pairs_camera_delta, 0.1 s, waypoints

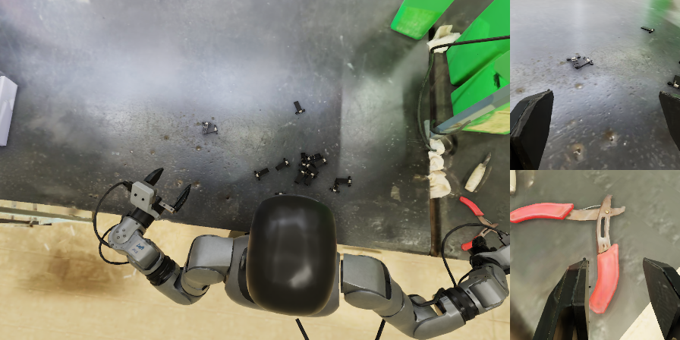R 599 196 750, 58 -27 77, 61 77 -19, 39. L -200 23 714, 49 -74 47, 87 45 -20, 80. Camera 813, 0 -25 -97

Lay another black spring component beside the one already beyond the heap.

R: position x=+2 y=-10 z=-7 rotation rx=+1.4 ry=+1.2 rz=-1.0 grip=+1 | L: position x=+0 y=+0 z=+0
